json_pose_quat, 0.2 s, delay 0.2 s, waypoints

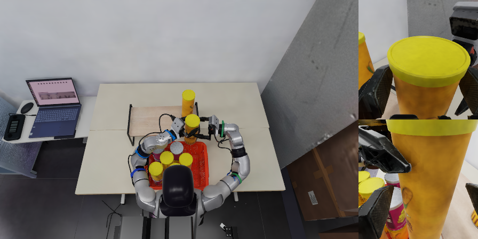R 328 -88 312, 17 98 -14, 99 -17 1, 80. L 332 -72 349, 55 -83 -7, -83 -55 0, 67. Camera -129 11 1174, 50 -2 -86, -3 -100 1
{"right": {"position": [0.328, -0.088, 0.312], "rotation": [0.420, -0.576, -0.488, -0.504], "gripper": 0.080}, "left": {"position": [0.332, -0.072, 0.349], "rotation": [0.323, 0.644, -0.344, 0.602], "gripper": 0.067}}

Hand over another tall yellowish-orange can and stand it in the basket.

{"right": {"position": [0.330, -0.072, 0.308], "rotation": [0.421, -0.578, -0.488, -0.501], "gripper": 0.078}, "left": {"rotation": [0.324, 0.644, -0.343, 0.602], "gripper": 0.054}}
